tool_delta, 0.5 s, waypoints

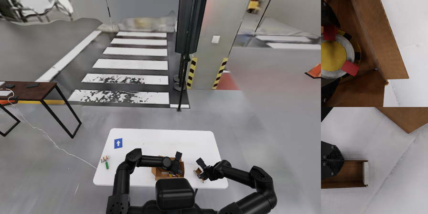R 365 1264 393, -14 97 20, 82 0 57, 3. L 145 1244 424, 8 98 20, 93 0 -37, 91. Camera 1299, 1 71 70, 100 -2 0

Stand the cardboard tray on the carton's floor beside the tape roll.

R502500487500500500497 L499499502500499500513
